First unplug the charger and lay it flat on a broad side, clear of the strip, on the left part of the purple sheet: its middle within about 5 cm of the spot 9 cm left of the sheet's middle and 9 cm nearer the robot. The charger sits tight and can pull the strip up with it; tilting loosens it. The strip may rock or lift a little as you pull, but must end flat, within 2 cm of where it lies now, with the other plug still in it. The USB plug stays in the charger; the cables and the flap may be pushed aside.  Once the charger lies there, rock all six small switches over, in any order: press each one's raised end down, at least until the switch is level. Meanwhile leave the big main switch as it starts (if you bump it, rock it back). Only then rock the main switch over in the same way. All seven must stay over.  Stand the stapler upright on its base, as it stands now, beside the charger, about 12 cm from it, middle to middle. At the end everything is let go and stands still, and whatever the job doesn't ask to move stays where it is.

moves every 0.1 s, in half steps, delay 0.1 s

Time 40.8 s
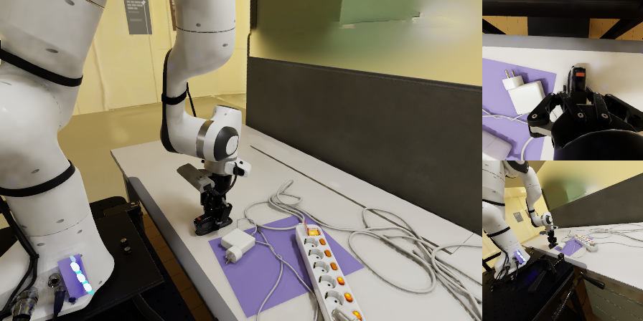C525 R476634420483598488443500582060e467470377

hold
hold
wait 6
R502484502
R505468503
R511442506498500500507
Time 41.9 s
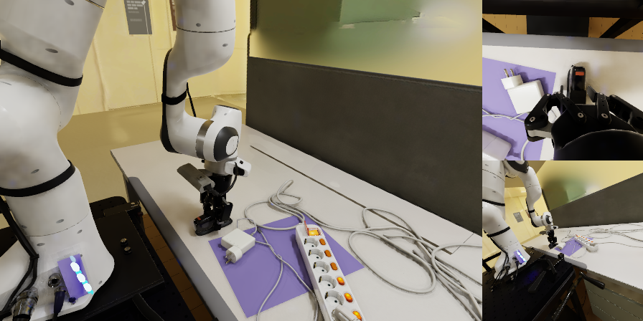C525 R477632420484598489443500582063e464468375

R513428505498500502507
R519424513498500502505
R521428514
R519444515
R514458509
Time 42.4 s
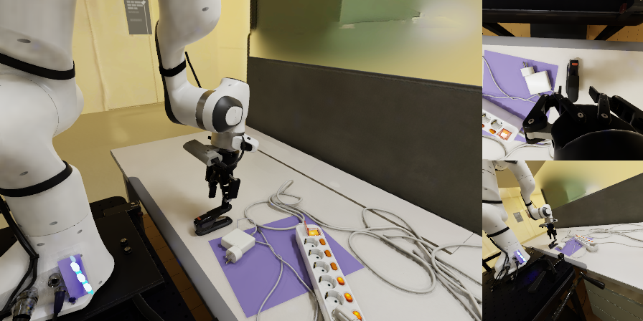C525 R482614424483598488443500582070e456460370

R505482503
R500494500
hold
hold
hold
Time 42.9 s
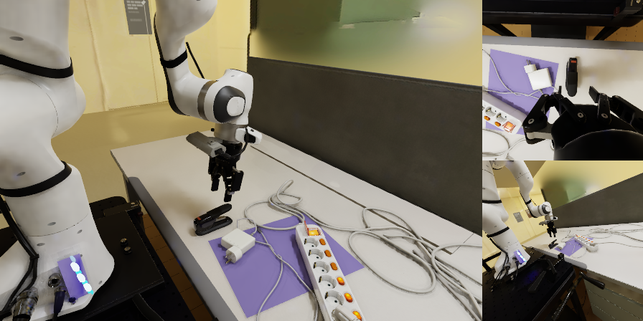C525 R483612425483598488443500582070e453458370

hold
hold
hold
hold
hold
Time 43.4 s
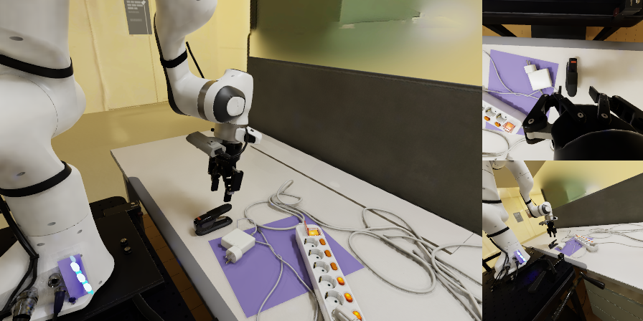C525 R483612424483598488443500582070e453458370

hold
hold
hold
hold
hold
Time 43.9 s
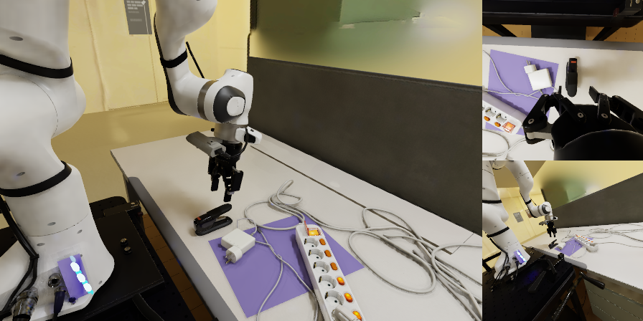C525 R483612424483598488443500582070e453458369

done
